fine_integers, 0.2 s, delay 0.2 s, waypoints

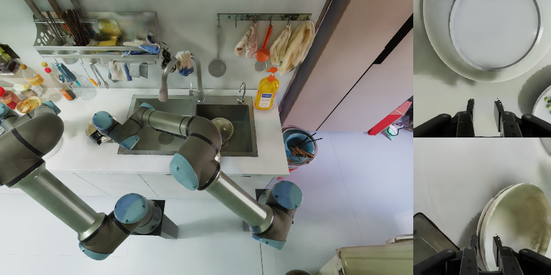R 429 509 263, 33 33 -88, 64 61 47, 23. L 506 977 246, 24 31 -92, -79 61 0, 29. Camera -187 15 1229, 50 -3 -87, -8 -100 -2
42895,50928,26317,11248,26549,6651,2288,50607,97728,24595,-12141,24826,2532,2882

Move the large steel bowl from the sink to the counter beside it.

42066,50593,28717,10989,25980,8495,3238,50613,97692,24543,-12181,24780,2534,2877
